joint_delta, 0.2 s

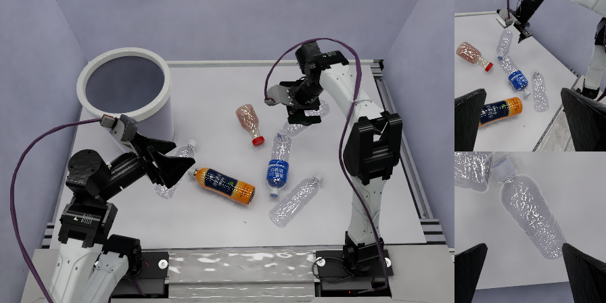R joints 14 121 113 -71 -11 -84, 438 -198 134, 12 21 -97, 98 14 15, 86. L joints -12 29 39 -10 39 -26, 187 147 332, 63 -78 0, -70 -57 44, 86. Camera -168 46 964, 49 -1 -87, -1 -100 0

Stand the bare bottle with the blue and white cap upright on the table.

R510536547439545403500
